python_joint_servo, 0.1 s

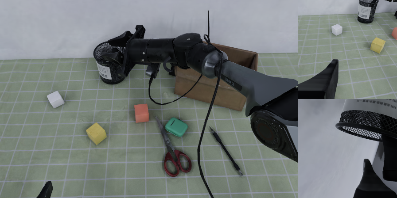R joints 29 143 -123 84 34 68, 529 136 132, 41 86 -31, -90 33 -28, 36. L joints -10 1 2 0 19 -1, 175 269 135, 92 -14 -36, -15 -99 0, 100. Camera 25 33 573, 61 1 -79, -1 -100 -2
right.servo_j([0.507, 2.498, -2.150, 1.468, 0.590, 1.180])
right.gripper.move(0.036)
left.servo_j([-0.168, 0.017, 0.034, 0.006, 0.340, -0.023])
left.gripper.move(0.100)

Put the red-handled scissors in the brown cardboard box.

right.servo_j([0.555, 2.235, -1.845, 1.228, 0.560, 1.194])
right.gripper.move(0.032)
